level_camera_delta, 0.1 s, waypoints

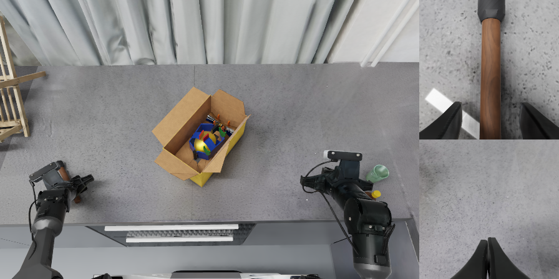R 299 687 269, 5 74 67, 100 0 -7, 0. L -438 842 275, -30 85 42, 82 1 58, 47. Camera 864, 0 88 47, 100 0 0

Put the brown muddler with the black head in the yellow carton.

R500500500499500499500 L494518501496500500499
